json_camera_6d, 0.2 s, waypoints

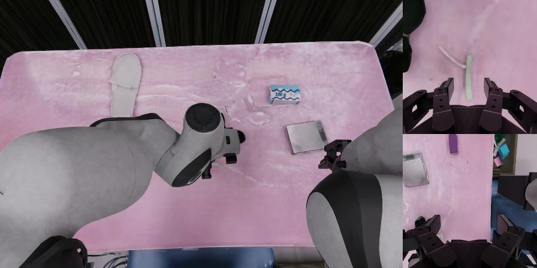R 249 109 545, 2 39 92, -2 92 -39, 85. L 11 88 843, 2 37 93, 8 93 -37, 46. Camera 858, -2 -37 -93
{"right": {"position": [0.249, 0.109, 0.545], "rotation": [1.000, 0.014, -0.022, -0.022, 0.921, -0.388], "gripper": 0.085}, "left": {"position": [0.011, 0.088, 0.843], "rotation": [0.997, -0.081, 0.007, 0.078, 0.925, -0.371], "gripper": 0.046}}

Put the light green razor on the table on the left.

{"right": {"position": [0.249, 0.109, 0.545], "rotation": [1.000, 0.014, -0.022, -0.022, 0.921, -0.388], "gripper": 0.085}, "left": {"position": [0.012, 0.092, 0.856], "rotation": [0.996, -0.084, 0.007, 0.080, 0.926, -0.369], "gripper": 0.046}}
